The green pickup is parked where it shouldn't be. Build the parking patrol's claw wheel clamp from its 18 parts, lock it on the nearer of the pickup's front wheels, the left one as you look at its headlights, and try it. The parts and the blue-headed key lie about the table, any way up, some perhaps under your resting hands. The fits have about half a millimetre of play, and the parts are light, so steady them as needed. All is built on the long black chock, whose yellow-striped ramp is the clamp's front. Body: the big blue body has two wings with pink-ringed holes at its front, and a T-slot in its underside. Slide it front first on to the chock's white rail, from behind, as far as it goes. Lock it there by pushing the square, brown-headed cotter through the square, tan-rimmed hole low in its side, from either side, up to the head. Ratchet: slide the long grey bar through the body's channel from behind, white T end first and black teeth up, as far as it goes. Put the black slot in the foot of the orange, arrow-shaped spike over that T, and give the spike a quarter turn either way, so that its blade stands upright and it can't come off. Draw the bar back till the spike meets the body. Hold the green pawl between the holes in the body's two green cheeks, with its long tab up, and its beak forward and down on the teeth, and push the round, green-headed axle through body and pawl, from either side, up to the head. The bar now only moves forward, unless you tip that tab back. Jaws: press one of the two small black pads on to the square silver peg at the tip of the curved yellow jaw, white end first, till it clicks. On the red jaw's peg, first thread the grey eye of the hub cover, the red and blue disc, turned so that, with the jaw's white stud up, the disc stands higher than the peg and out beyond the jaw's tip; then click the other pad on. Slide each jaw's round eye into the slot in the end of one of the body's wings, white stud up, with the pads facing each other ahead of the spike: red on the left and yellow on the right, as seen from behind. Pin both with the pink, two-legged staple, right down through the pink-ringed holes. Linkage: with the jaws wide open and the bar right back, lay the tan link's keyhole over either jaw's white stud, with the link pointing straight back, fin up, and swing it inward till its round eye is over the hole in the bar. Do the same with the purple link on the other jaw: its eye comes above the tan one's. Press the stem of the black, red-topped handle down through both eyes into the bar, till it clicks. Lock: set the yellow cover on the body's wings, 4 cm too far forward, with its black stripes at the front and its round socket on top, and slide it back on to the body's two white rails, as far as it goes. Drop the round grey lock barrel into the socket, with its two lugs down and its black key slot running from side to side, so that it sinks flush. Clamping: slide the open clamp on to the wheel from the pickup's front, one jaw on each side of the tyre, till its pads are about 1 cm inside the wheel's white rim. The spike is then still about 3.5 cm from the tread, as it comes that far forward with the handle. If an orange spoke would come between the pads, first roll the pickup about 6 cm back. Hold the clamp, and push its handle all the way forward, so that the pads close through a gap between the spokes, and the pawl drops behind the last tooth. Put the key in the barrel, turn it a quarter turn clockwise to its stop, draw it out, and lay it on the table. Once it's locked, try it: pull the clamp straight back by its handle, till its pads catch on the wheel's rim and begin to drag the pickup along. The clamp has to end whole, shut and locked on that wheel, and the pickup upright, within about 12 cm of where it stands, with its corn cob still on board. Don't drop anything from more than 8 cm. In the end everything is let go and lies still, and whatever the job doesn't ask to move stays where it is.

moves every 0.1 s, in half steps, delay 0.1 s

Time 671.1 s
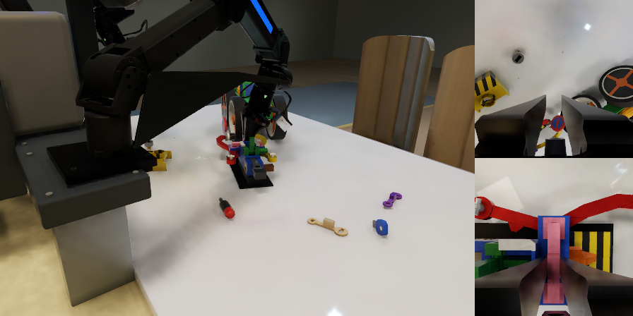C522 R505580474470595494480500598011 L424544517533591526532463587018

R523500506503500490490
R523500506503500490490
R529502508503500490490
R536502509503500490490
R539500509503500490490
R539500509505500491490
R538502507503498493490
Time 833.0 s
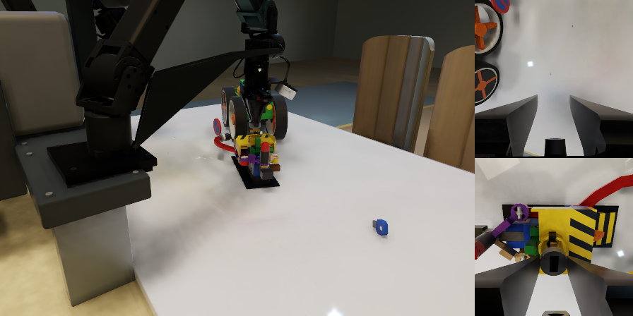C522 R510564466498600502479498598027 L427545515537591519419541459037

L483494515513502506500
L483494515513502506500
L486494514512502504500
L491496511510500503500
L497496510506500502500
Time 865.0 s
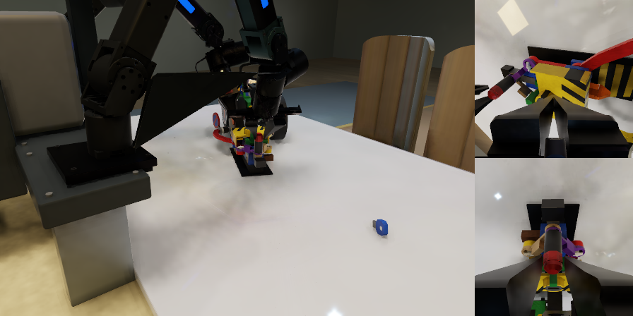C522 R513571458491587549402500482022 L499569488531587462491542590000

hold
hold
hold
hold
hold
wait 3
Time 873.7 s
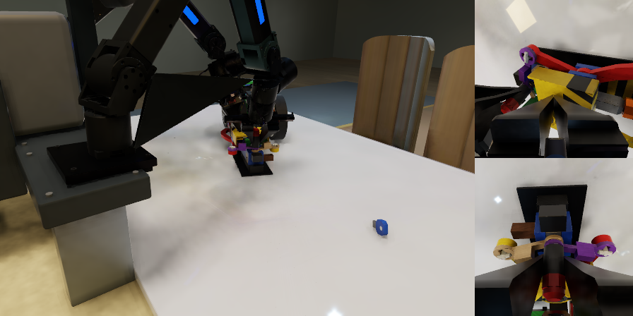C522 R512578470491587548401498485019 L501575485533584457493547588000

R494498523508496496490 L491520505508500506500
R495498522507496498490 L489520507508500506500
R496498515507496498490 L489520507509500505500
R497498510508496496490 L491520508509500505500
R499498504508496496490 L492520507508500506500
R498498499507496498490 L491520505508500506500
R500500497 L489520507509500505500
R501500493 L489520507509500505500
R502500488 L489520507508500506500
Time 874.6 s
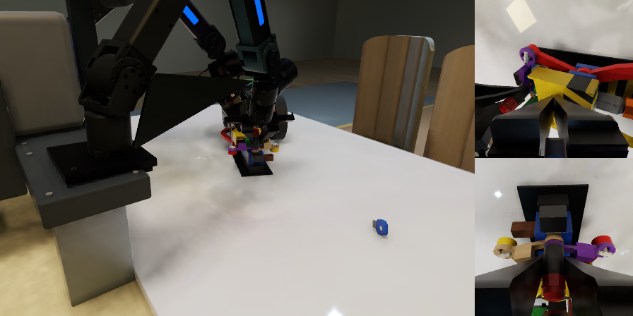C522 R511578469491586551401499484019 L501575485533584457493547588000

R503500487 L491520508508498506500
R502500488 L489520507508500506500
R501500493 L489520507508500506500
R499500494 L491518505508500506500
R499500494 L489520507508500506500
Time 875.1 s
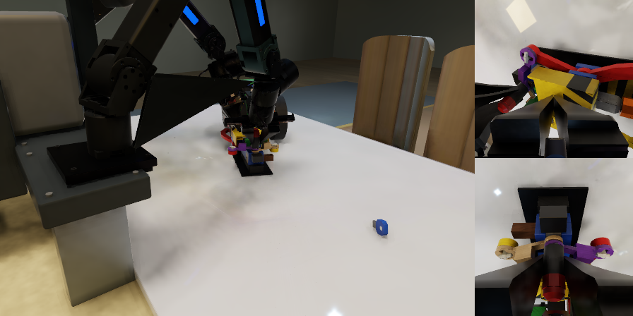C522 R512578468491585552401500483019 L501575485533584457493547588000

R499500494 L489520507508500506500
R501500493 L491520505508500506500
R501500493 L489520507508498506500
R499500494 L489520507508500506500
R499500494 L491520508508500506500
R501500493 L491518505508500506500
R501500493 L489520507509500505500
R499500494 L489520507509500505500
R499500494 L491520508509500505500
R501500493 L489520507508500506500
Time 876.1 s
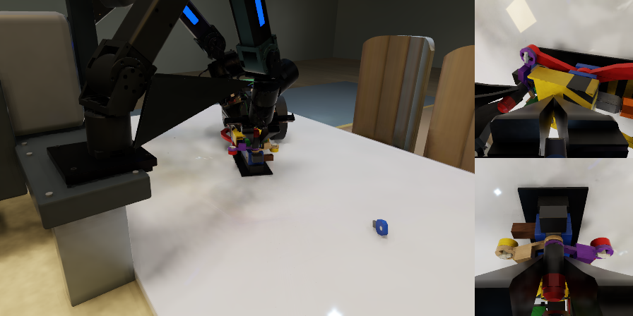C522 R512578468491585552401500483019 L501575485533584457493547588000

R501500496 L491518505508500506500
R501502496 L489520507508500506500
R501502496 L489520507508500506500
R502498494 L489520507508500506500
R504494495 L489520507508500506500
R505492494501500498490 L489520507508500506500
R507490495 L492518507508498506500
R507492495 L492518507508498506500
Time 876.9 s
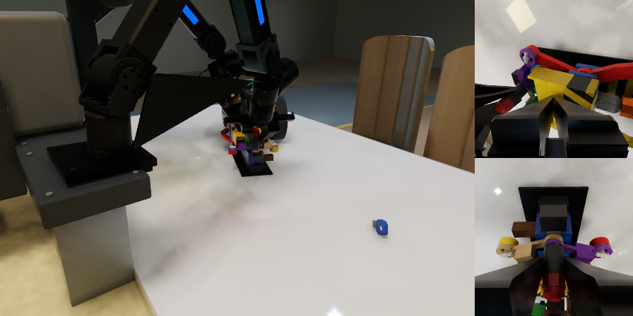C522 R512577468491585552402500482019 L501575485533584457493547588000

R507496495 L491518508508498506500
R505498494 L491518508509498505500
R505498494 L489518507509498505500
R505500494 L491518508508498506500
R505500494 L492518507508498506500
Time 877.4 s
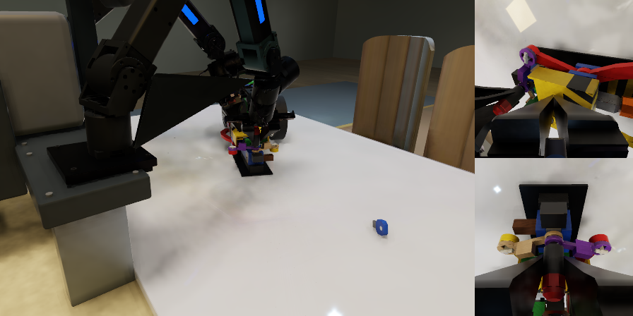C522 R512576468491584553402500482019 L501575485534584457493547588000

R505500494 L489518507508498506500
R507500495 L491518508508500506500
R505500494 L491518508508498506500
R505500494 L491518505508498506500
R505500494 L492518507508498506500
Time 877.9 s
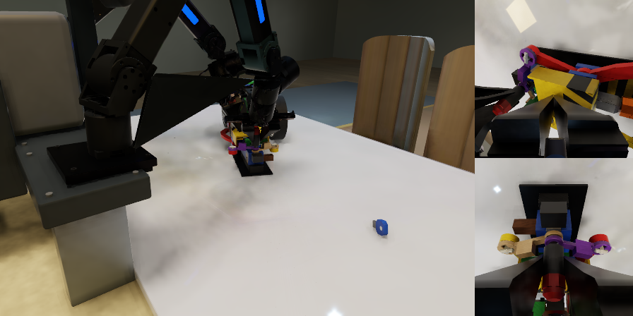C522 R512576468491584553402500482019 L501575485533584457493547588000

R505502494 L491518508508500506500
R505502494 L491518508509500505500
R504502495 L489518507509500505500
R505502497 L489518507509498505500
R504502495 L492518507508498506500
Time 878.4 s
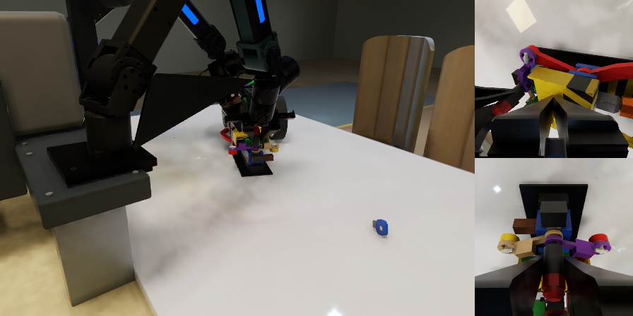C522 R512576468491584553402500482019 L501575485533584457493547588000

R505502494 L491518508508498506500
R504502495 L489518507508498506500
R500502500 L489518507508498506500
R497504503 L491518508508498506500
R499508504 L491518508508498506500
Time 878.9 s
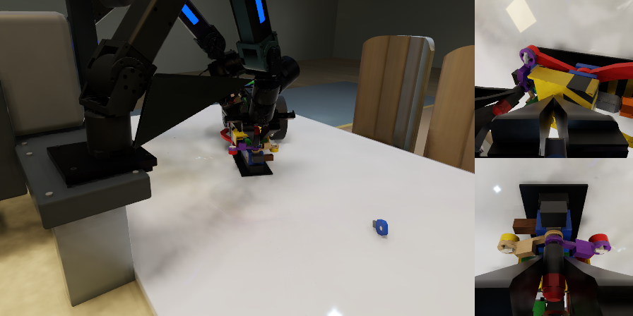C522 R512576468491584553402500482019 L501575485533584457493547588000

R499512504 L489518507508498506500
R500518503 L491518508508498506500
R500520503 L491518508508498506500
R500520503 L491518508508498506500
R500520503 L491518508508498506500
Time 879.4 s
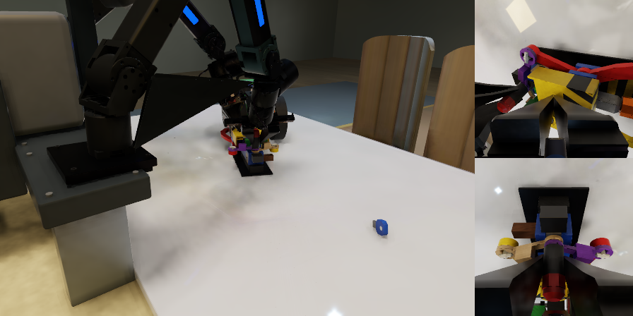C522 R512578469491585553402501483019 L501575485533584457493547588000

R500520500 L489518507508498506500
R500518497 L491518508508498506500
R500518497 L491518508508498506500
R500518497 L489518507508498506500
R500518497 L491518508508498506500
R500518497 L491518508508498506500
R500518497 L489518507508498506500
R500518497 L489518507508498506500
R500518497 L491518508508498506500
R500518497 L491518508508498506500
R500518497 L489518507508498506500
R500518497 L489518507508498506500
R500518497 L491518508508498506500
R500522497 L491518508508498506500
R500526500 L491518508508498506500
R500530500 L491518508508498506500
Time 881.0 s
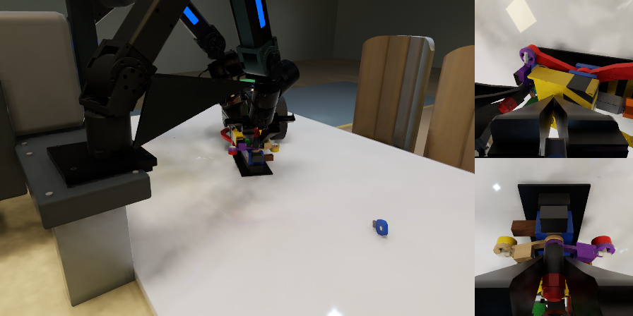C522 R512578469490584554402500482020 L501575485533584457493547588000

R500534503495502496490 L491518508508498506500
R502532501495502493490 L489518507508498506500
R502530501493502492490 L491518508508498506500
R502530501493500492490 L491518508508498506500
R501532498493500492490 L489518507508498506500
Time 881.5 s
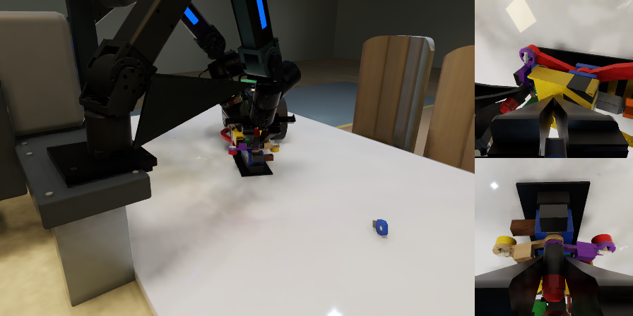C522 R512578470489583555402498483020 L501575485533584457493547588000

R501532498492500491490 L489518507508498506500
R503532497492502491490 L491518508508498506500
R503532497492502491490 L491518508508498506500
R503532497492502491490 L491518508508498506500
R503532497492502491490 L489518507508498506500
R503532497492500491490 L489518507508498506500
R503532497492500491490 L491518508508498506500
R501532496492502491490 L491518508508498506500
R503532497492502491490 L489518507508498506500
R503526497492502491490 L491518508508498506500
R501520496492502491490 L491518508508498506500
R502514494492500491490 L489518507508498506500
R502510494492500491490 L491518508508498506500
R503510487492502494490 L491518508508498506500
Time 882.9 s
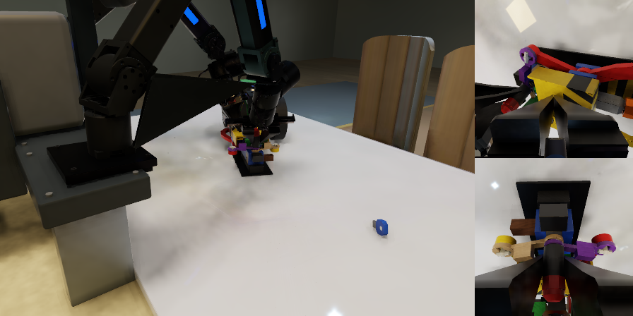C522 R512578470489583555402499483020 L501575485533584457493547588000

R504510483492502494490 L489518507508498506500
R504510483493502497490 L491518505508498506500
R506508479493502497490 L491518508508498506500
R504508475493502497490 L491518508508500506500
R505508478494502498490 L491518508508500506500
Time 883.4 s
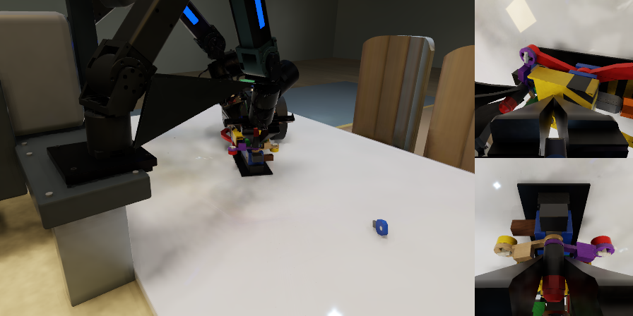C522 R511578469491583555402501482020 L501575485533584457493547588000

R505510481493502499490 L489518507508498506500
R505510481493502499490 L489518507508498506500
R504510483491504498490 L491518508508498506500
R504510483491504498490 L491518508508498506500
R507510482491504498490 L489518507508498506500
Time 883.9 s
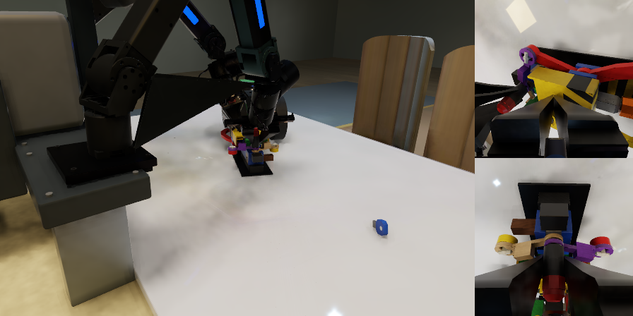C522 R511577469490582556402501481020 L501575485533584457493547588000

R505512481491504498490 L491518508508498506500
R504512483491504498490 L491518508508498506500
R507510482490504500490 L489518507508498506500
R507510482490504500490 L489518507508498506500
R504512483491504498490 L491518508508498506500
R504512483491504498490 L491518508508498506500
R505510484491504498490 L491518508508498506500
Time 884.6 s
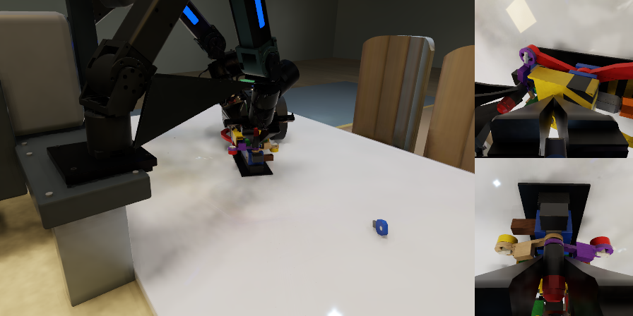C522 R511577469490582556402501481020 L502575485533584457493547588000

R505510484491504498490 L491518508508498506500
R505510484491504498490 L491518508508498506500
R504510488491504498490 L491518508508498506500
R502508494491504498490 L489518507508498506500
R503506497491504498490 L491518508508498506500
R502506501493504499490 L491518508508498506500
R503504505494504498490 L491518508508498506500
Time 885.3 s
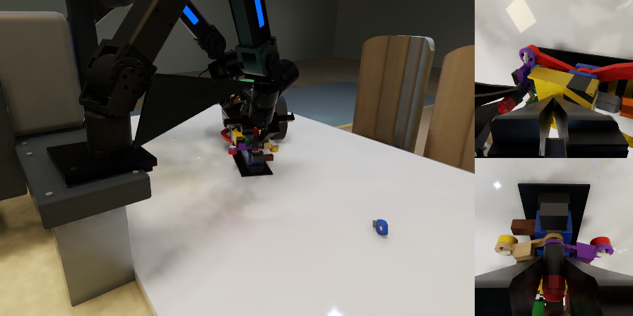C522 R511577469491583554402501482020 L502575485533584457493547588000

R501504506496502499490 L491518508508498506500
R502504504 L489518507508498506500
R502504504 L489518507508498506500
R500504503 L491518508508498506500
R500504503 L491518508508498506500
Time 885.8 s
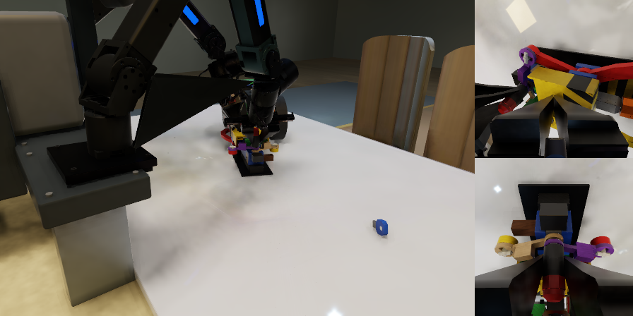C522 R512577469491584553402501482020 L502575485533584457493547588000

R502504504 L491518508508498506500
R502506504 L491518508508498506500
R500504503 L491518508508498506500
R500504503 L491518508508498506500
R500504503 L491518508508498506500
R502504501 L491518508508498506500
R500506503 L491518508508498506500
R502504501 L489518507508498506500
R502504501 L489518507508498506500
R502504501 L491518508508498506500
R502504501498502499514 L491518508508498506500
R502504501498502499505 L491518508508498506500
L491518508508498506500
L491518508508498506500
L491518508508498506500
